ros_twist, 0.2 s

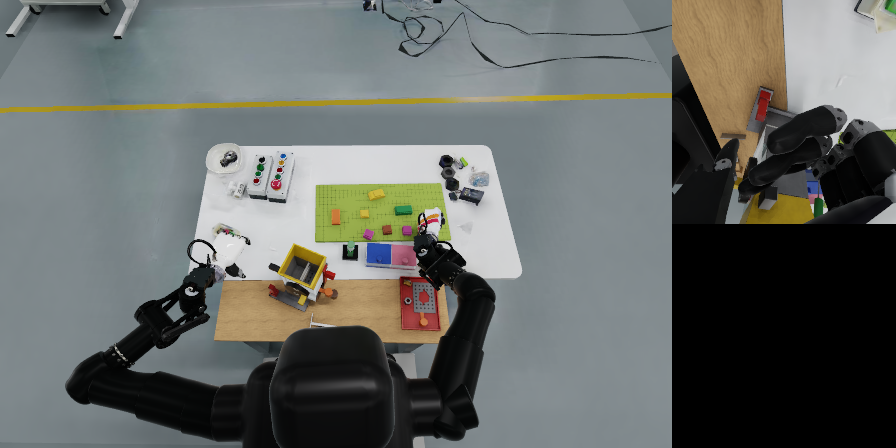R 560 -372 67, 12 -15 -98, 97 24 8, 41, tips -72 107 181, -80 176 201, -69 120 145, -87 120 134, -108 124 126. L 393 248 206, -2 -35 -94, 100 -6 0, 90, tips -2 116 175, -3 226 176, 17 143 132, 32 153 122, 53 161 116. Camera 17 -17 1193, 45 -1 -89, -1 -100 0

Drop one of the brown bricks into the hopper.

right_twist: {linear: {x: 0.006, y: 0.027, z: -0.033}, angular: {x: 0.00, y: 0.00, z: 0.00}}
right_gripper: {position: 0.047}
right_thumb: {thumb_x: 0.000, thumb_y: 0.000, thumb_z: 0.000}
right_index: {index_x: 0.000, index_y: 0.000, index_z: 0.000}
right_middle: {middle_x: 0.000, middle_y: 0.000, middle_z: 0.000}
right_ring: {ring_x: 0.000, ring_y: 0.000, ring_z: 0.000}
right_little: {little_x: 0.000, little_y: 0.000, little_z: 0.000}
left_twist: {linear: {x: 0.000, y: 0.000, z: 0.000}, angular: {x: 0.00, y: 0.00, z: 0.00}}
left_gripper: {position: 0.094}
left_thumb: {thumb_x: 0.000, thumb_y: 0.000, thumb_z: 0.000}
left_index: {index_x: 0.000, index_y: 0.000, index_z: 0.000}
left_middle: {middle_x: 0.000, middle_y: 0.000, middle_z: 0.000}
left_ring: {ring_x: 0.000, ring_y: 0.000, ring_z: 0.000}
left_little: {little_x: 0.000, little_y: 0.000, little_z: 0.000}
